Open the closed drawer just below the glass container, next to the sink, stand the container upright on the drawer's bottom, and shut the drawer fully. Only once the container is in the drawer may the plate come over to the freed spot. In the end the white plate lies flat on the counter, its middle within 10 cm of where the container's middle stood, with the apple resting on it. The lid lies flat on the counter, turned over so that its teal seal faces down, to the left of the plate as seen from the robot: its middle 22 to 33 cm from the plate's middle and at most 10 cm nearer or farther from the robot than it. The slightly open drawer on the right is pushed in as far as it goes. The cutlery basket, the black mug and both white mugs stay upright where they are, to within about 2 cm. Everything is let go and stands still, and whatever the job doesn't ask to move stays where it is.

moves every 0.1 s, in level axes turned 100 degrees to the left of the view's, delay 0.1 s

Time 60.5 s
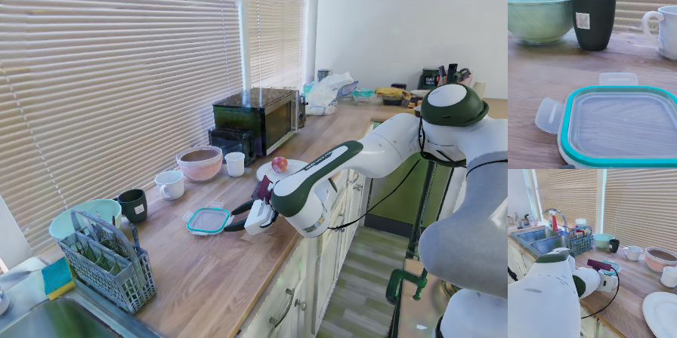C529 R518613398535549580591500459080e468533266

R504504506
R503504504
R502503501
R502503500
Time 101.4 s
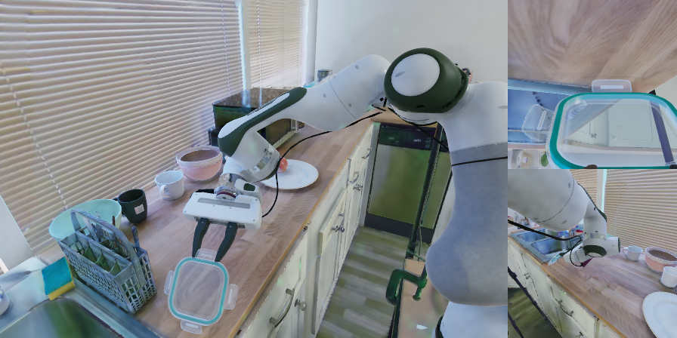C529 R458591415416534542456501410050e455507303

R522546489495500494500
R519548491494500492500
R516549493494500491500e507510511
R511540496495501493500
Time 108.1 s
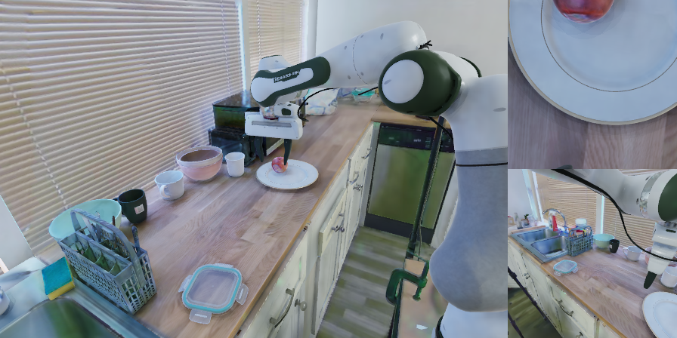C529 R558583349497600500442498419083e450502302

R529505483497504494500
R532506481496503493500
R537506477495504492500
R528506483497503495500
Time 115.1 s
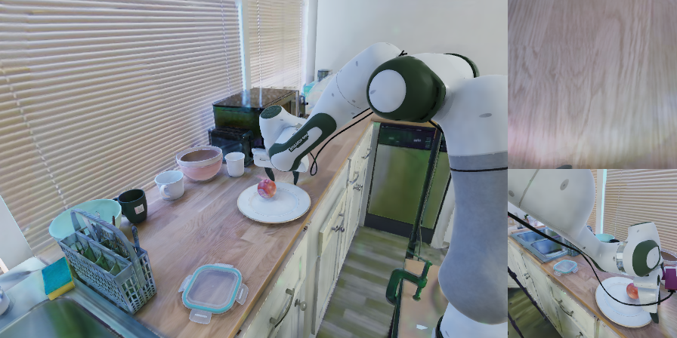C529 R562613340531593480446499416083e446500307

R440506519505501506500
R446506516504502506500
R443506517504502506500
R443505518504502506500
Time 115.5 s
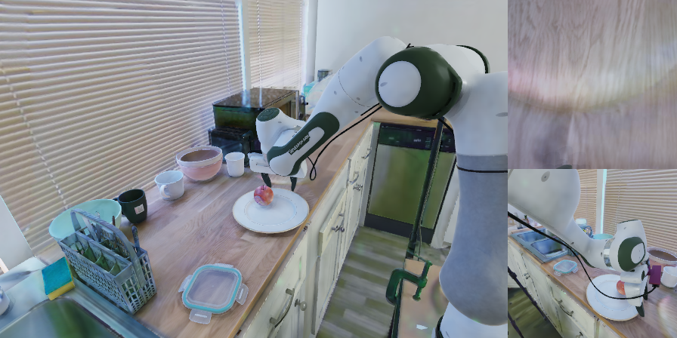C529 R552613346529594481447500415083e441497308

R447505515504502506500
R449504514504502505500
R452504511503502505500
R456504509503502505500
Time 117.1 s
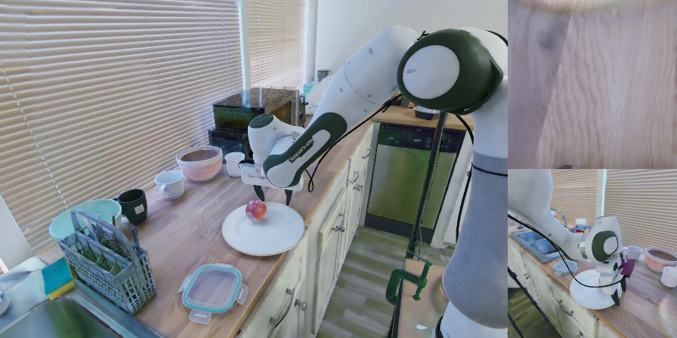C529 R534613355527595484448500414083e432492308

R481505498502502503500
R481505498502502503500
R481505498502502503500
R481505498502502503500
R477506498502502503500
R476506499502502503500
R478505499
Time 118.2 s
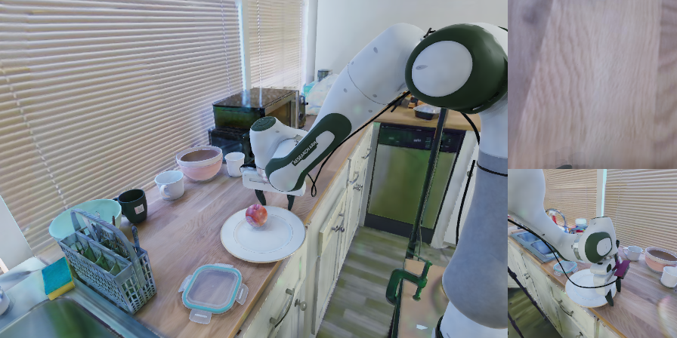C529 R527614355524596484447500415083e429491307

R490503500
R493502500
R494501500
R495501500
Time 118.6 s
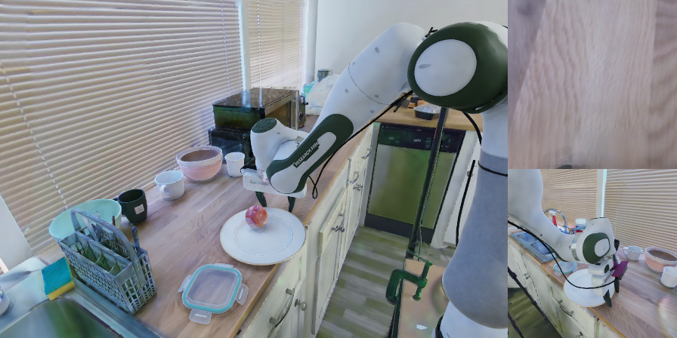C529 R526615355524596485447500415083e429490307

R496501500
R496501501
R497501501
R497501501
R505486495
R514472489
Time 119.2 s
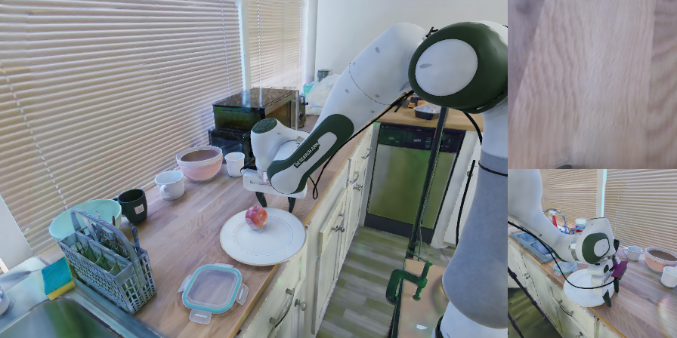C529 R525615355524596485447500415083e428490307

R512450496502499504500
R509433503502497507500
R496428520503496509500
R485430535504495511500
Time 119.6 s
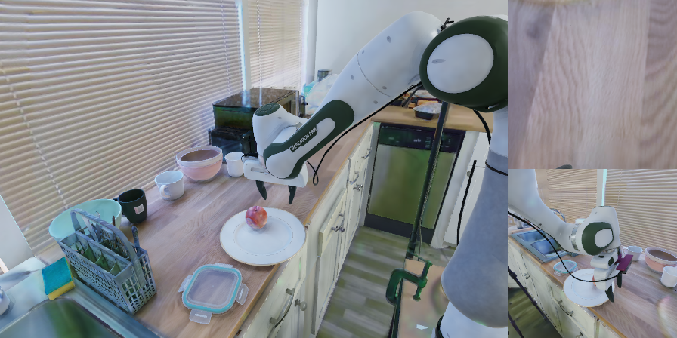C529 R527600356520597488447501415083e424488305

R477452541504495510460
R475472542503495510460
R476487541503495509460
R484496529501496507460
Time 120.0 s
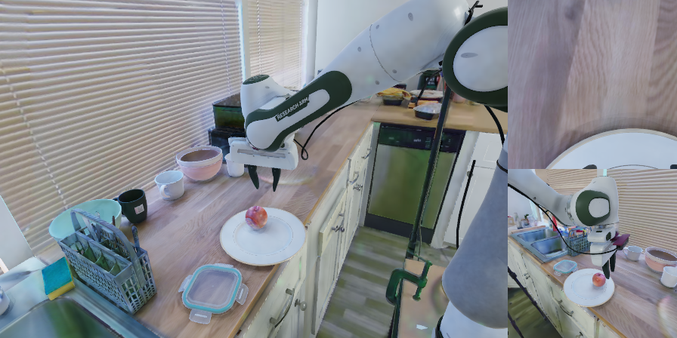C529 R517588370512599494451501413030e418486305

R485499529501497507463
R484500532502497507479
R481500538502498508500
R487500532502498507500
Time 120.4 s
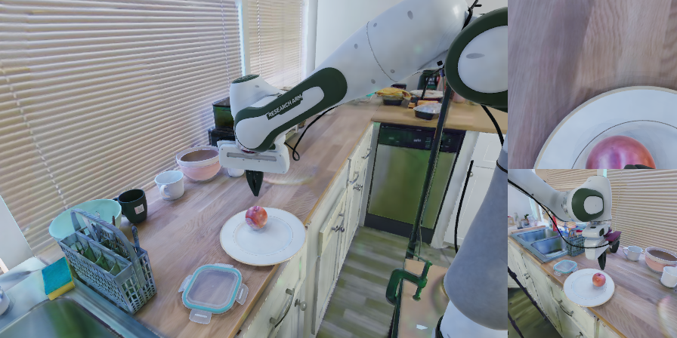C529 R510588379508600496454500411000e418487307

R486500534502499507500
R485501535502499507500
R482501540502499507500
R486501533501500506500
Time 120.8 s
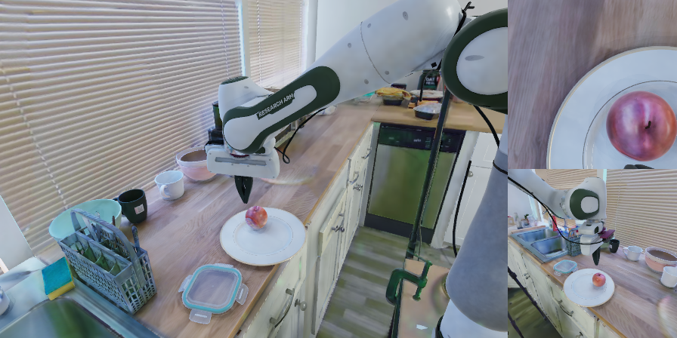C529 R504588387504600499456501410000e419487309

R485500535501500507500
R484500536502500507500
R482500541502500508500
R487500534501500507500
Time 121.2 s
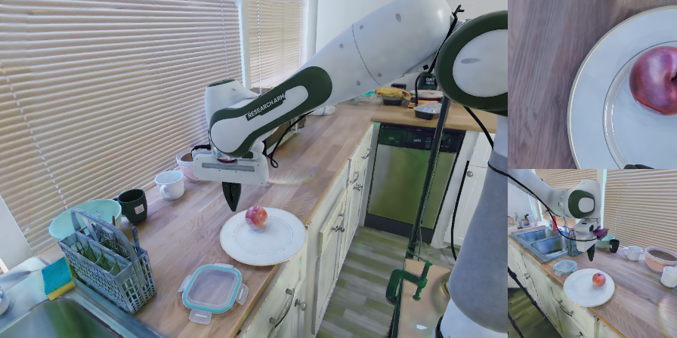C529 R497589397500600501458501409000e420488311

R486505535501500507500
R485511535502500507500
R482515538502500507500
R484526534502500506500
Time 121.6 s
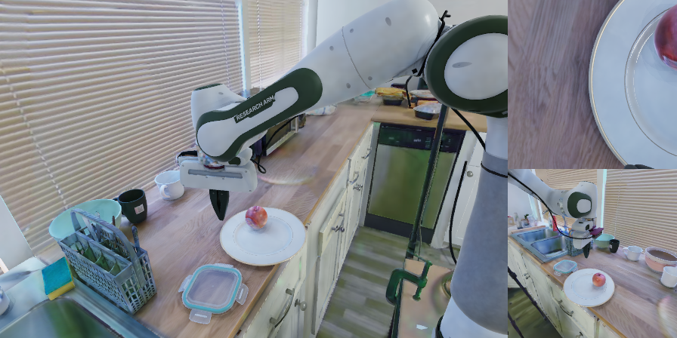C529 R490591406495600502460500409000e423490314

R488534530501501505500
R497530523502501504500
R502535516501502503500
R504540512
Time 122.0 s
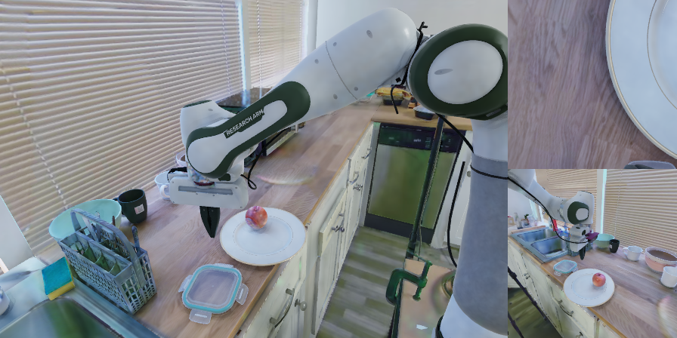C529 R485600412491600503460499408000e427492318

R505533509
R503538507
R502541506
R503533505
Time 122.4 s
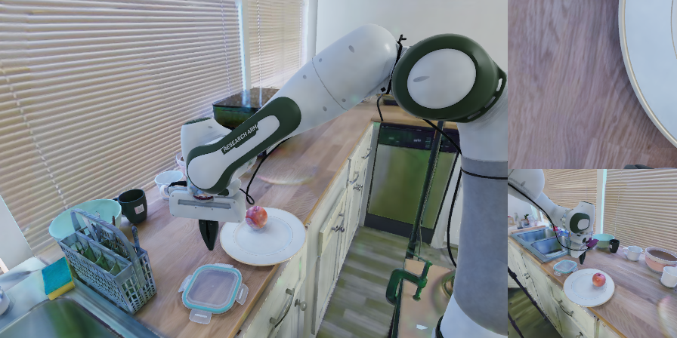C529 R483611414488599504459499409000e431495321

R500524507
R497514510
R494506512500500497500
R491503513500500497500
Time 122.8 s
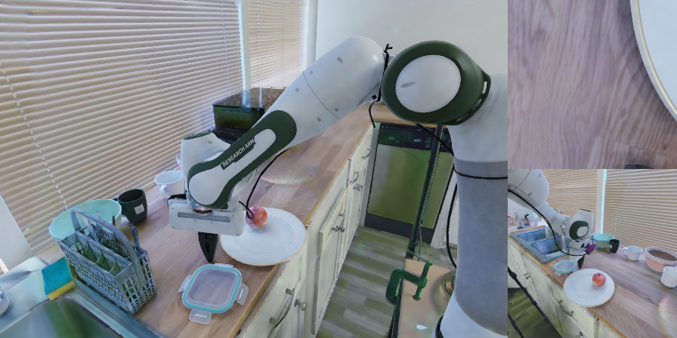C529 R480615416488599504459499409000e432497322

R491502512499500497500
R492502510499501497500
R495501508
R500502505
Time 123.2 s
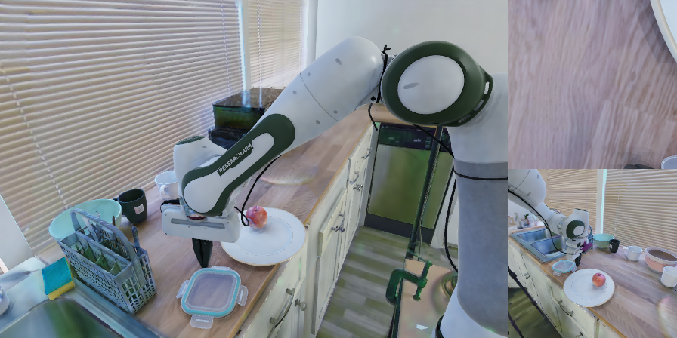C529 R475615420488599504460499409000e431497324

R501502504
R502502504
R501501504
R499501505
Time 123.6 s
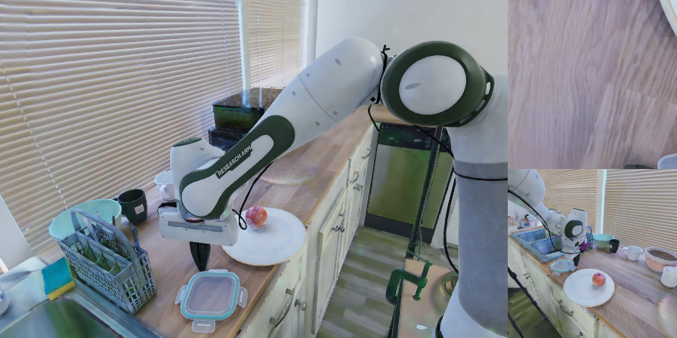C529 R473615421488599504459499409000e430497324

R500501505
R502501503
R505502502
R507502501
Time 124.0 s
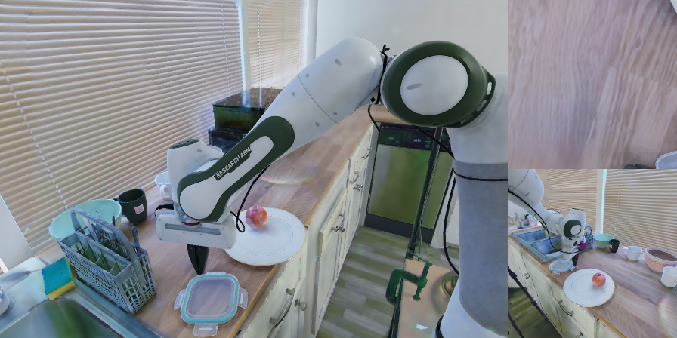C529 R471615422488599504459499409000e430497325

R508502500
R508502500
R508502500
R508502500
R508502500
R506502500
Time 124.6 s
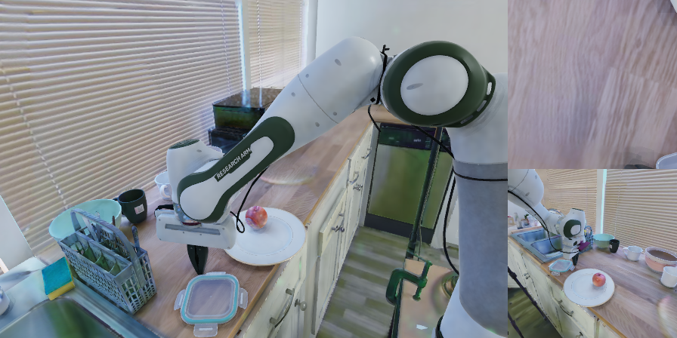C529 R472615422490599504459499409000e430497325

R505502500
R503502500
R503502500
R503502500
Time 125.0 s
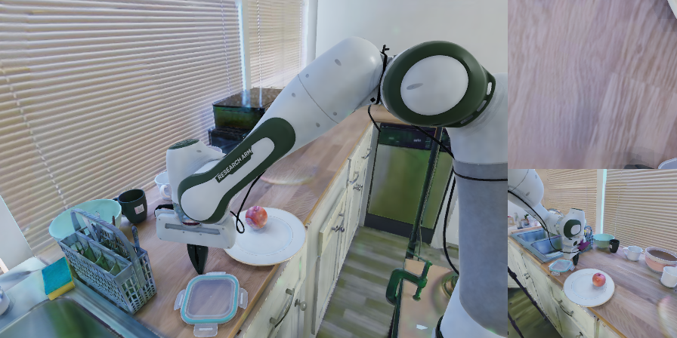C529 R473615422491600504459500409000e430496324

R513492497
R522482493
R525464491
R524448489
R517435488
R509428488499498502500
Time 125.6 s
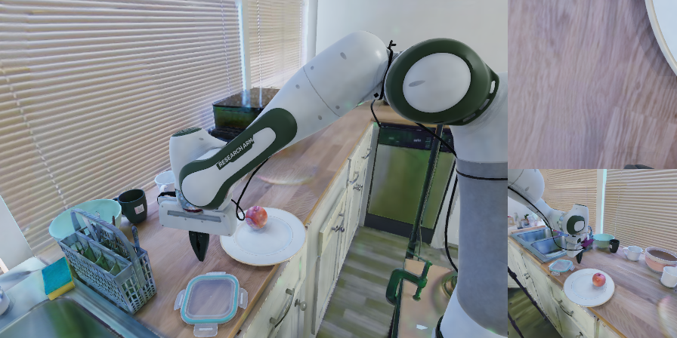C529 R481606419493600504457501410000e429495322

R503426489500498503500
R501428489500497504500
R498448492500497504500
R495469495501497505500
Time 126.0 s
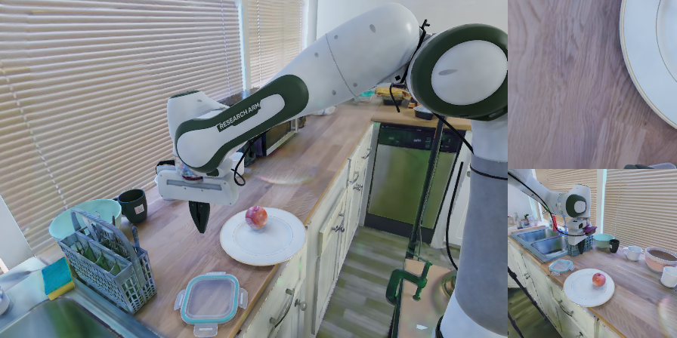C529 R484587416495600503457501410000e424491318

R493486498501498505500
R492495500501498506500
R493497500500498506500
R493497500500498506500
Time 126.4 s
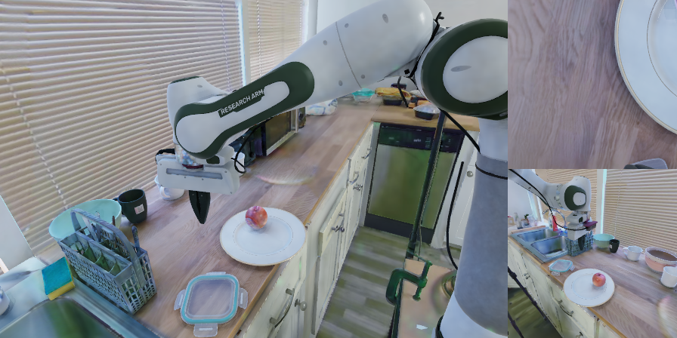C529 R484584416495600503457501410000e422490316

R493497500501498506500
R493497501501498505500
R494497501501498505500
R493497501501497505500
R493497501501497505500
R493497501501498505540
R494497501501498505540
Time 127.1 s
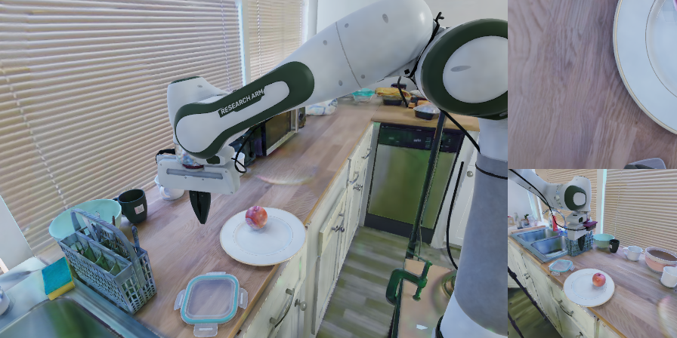C529 R484584416495600503457501410011e422490316

R493497501501498505540
R493497501501498505540
R493497501501498505540
R493497501501498505527
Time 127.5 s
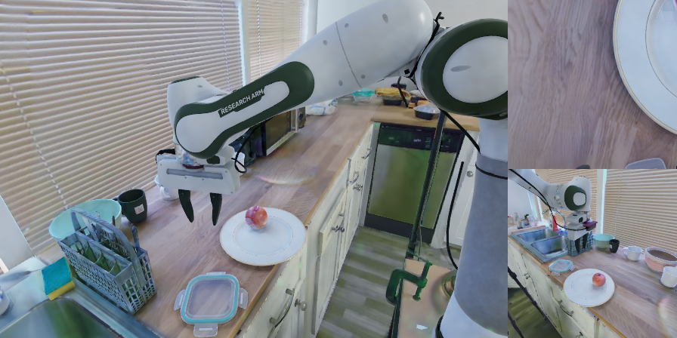C529 R484584416495600503457501410076e422490316

R494497501501498505510
R495497501500498504500
R497496501500498503500
R498496502
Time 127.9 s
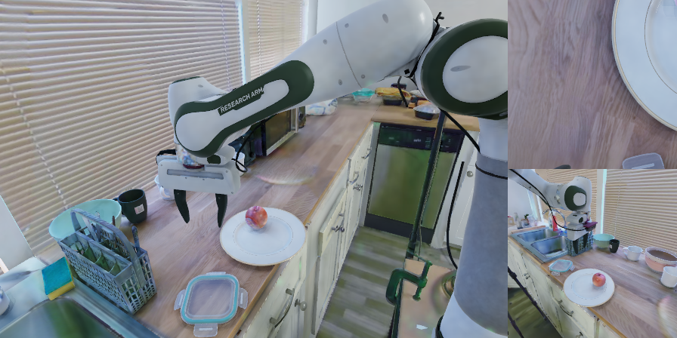C529 R483584416493600503458500409086e422490316

R498496502
R499496502
R499496502
R499496502
R499496502
R499496502
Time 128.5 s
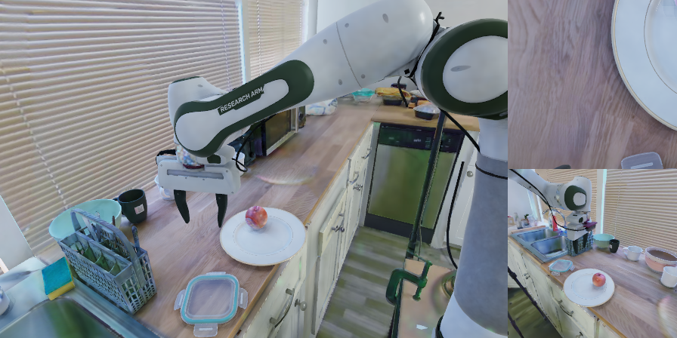C529 R483584416492600503459500409086e422490316

R500497502
R500499502
hold
R500502501
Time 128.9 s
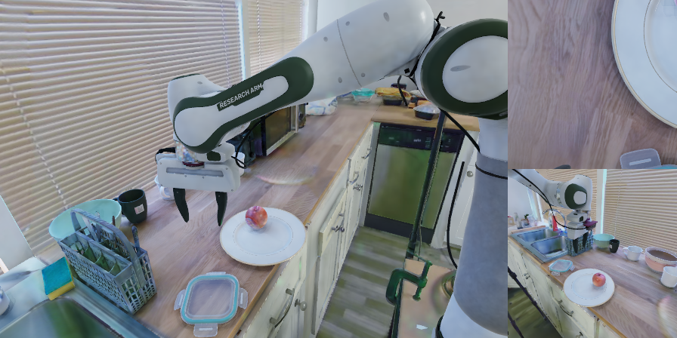C529 R483583416491600504459500409086e423490316

R500502501
hold
hold
hold
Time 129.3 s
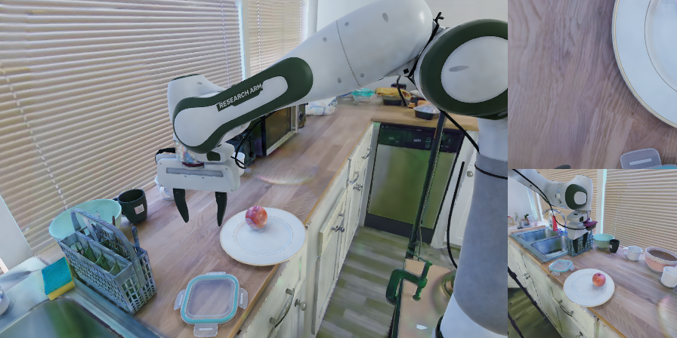C529 R483583416491600504459500409086e423490317

hold
hold
hold
hold
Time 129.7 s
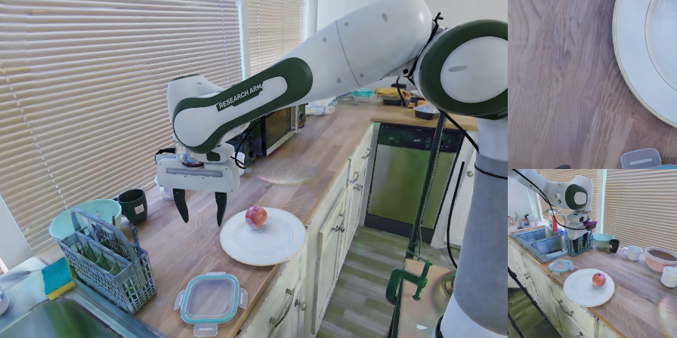C529 R483583416491599504459499409086e423490317

hold
hold
hold
hold
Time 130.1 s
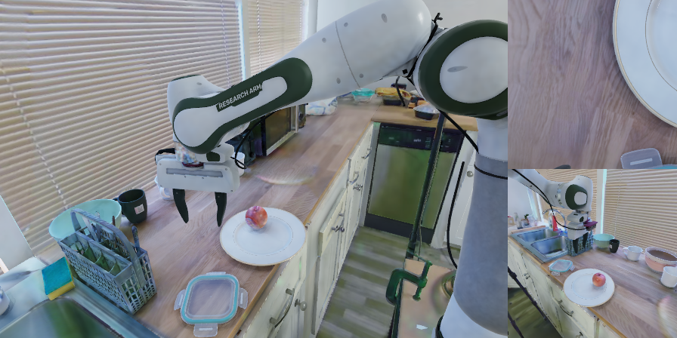C529 R483583416491599504459499409086e423491317

done
